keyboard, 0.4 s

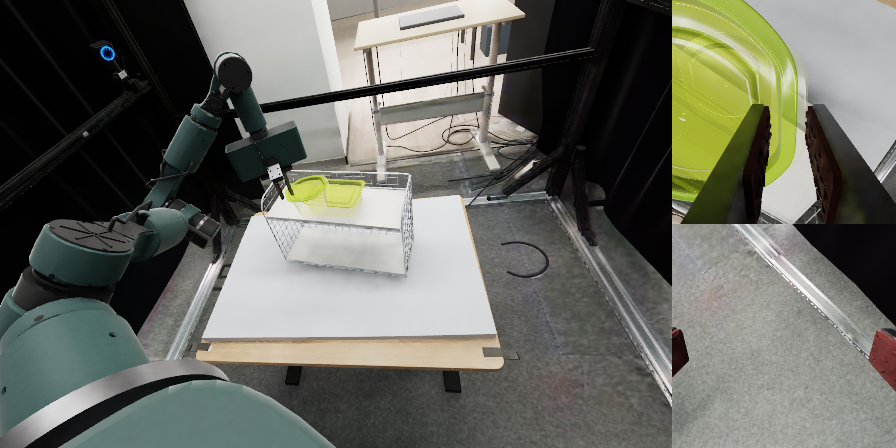R 566 788 -48, 41 81 41, 69 2 -72, 86. L -213 434 591, 6 99 -8, -96 4 -27, 15. Base. Head 44 49. Camera 768, -15 68 72, 98 21 0

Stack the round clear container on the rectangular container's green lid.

L> d45 f6 w57 i3 j4 x15 B 0 0 -0.1
